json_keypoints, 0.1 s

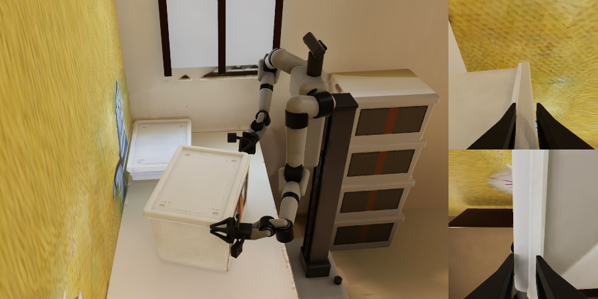R 273 12 279, 54 84 1, 0 1 -100, 20. L 430 468 279, 98 -21 -2, 2 -1 100, 19. Camera 504 1585 1381, -8 -82 -56, -100 10 0
{"right": {"points": [208.8, -89.3, 278.1, 273.5, 11.6, 298.6, 273.4, 11.9, 258.9]}, "left": {"points": [313.1, 493.4, 281.5, 430.7, 467.8, 298.1, 430.0, 468.4, 259.4]}}

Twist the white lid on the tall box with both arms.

{"right": {"points": [238.2, -113.1, 279.2, 295.6, -7.6, 287.9, 295.5, -7.8, 267.9]}, "left": {"points": [290.3, 475.1, 279.6, 409.2, 458.1, 288.2, 408.9, 458.2, 268.2]}}
